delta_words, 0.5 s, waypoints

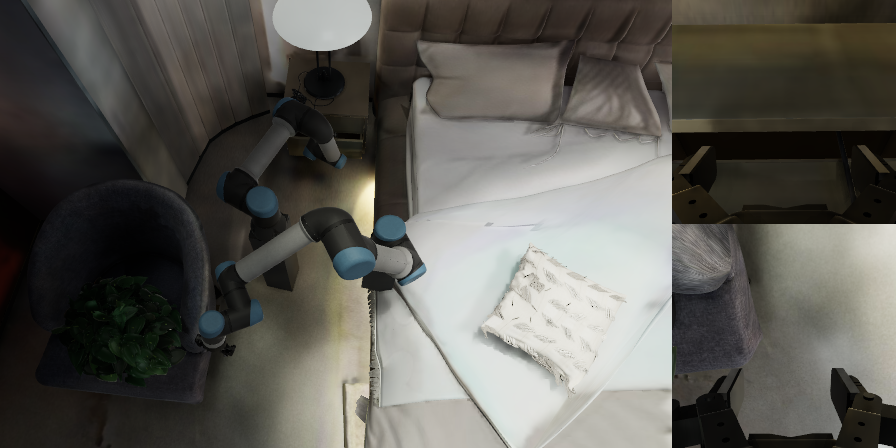R -415 1637 347, -15 99 -7, 96 13 -27, 55. L -63 2088 1630, 3 86 51, -100 0 7, 85. Camera 2303, 0 89 46, 100 0 0

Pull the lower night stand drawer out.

R down 1 close 1 L up 6 away 14 tipnear 3 ccw 1 open 1
